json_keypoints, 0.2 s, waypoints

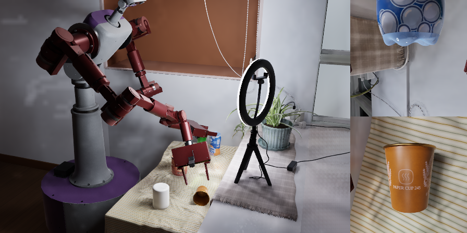R 575 -224 105, 36 -35 -87, -93 -24 -29, 92. L 505 255 146, 67 67 -33, -70 71 0, 92. Camera 1000 -1676 957, -32 88 -34, 94 34 0
{"right": {"points": [532.2, -182.2, 209.1, 627.1, -210.2, 121.1, 523.3, -237.3, 89.0]}, "left": {"points": [425.0, 175.0, 186.2, 465.7, 294.6, 146.6, 544.6, 215.1, 146.0]}}

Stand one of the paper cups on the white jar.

{"right": {"points": [535.5, -183.1, 199.8, 627.9, -211.8, 111.0, 529.2, -237.6, 80.5]}, "left": {"points": [425.1, 175.0, 186.2, 466.0, 294.3, 146.6, 544.4, 215.4, 146.1]}}
